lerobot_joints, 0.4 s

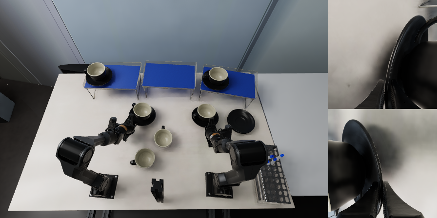R joints 14 90 -12 3 -29 87, 295 -261 58, 75 3 -66, -66 -4 -75, 5. L joints -17 92 -26 2 -20 -91, 318 152 58, 67 -36 -65, 58 -30 76, 6. Camera -129 -18 986, 50 0 -86, 0 -100 0
{"right_j1.pos": 13.8, "right_j2.pos": 90.3, "right_j3.pos": -12.2, "right_j4.pos": 2.7, "right_j5.pos": -28.7, "right_j6.pos": 87.2, "right_grip.pos": 5, "left_j1.pos": -16.9, "left_j2.pos": 92.2, "left_j3.pos": -26.3, "left_j4.pos": 2.3, "left_j5.pos": -20.5, "left_j6.pos": -91.0, "left_grip.pos": 6}

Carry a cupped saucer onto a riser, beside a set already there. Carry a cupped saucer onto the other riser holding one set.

{"right_j1.pos": 13.3, "right_j2.pos": 87.8, "right_j3.pos": -13.0, "right_j4.pos": 2.9, "right_j5.pos": -31.8, "right_j6.pos": 86.7, "right_grip.pos": 0, "left_j1.pos": -16.6, "left_j2.pos": 89.7, "left_j3.pos": -26.9, "left_j4.pos": 2.4, "left_j5.pos": -23.5, "left_j6.pos": -91.0, "left_grip.pos": 0}
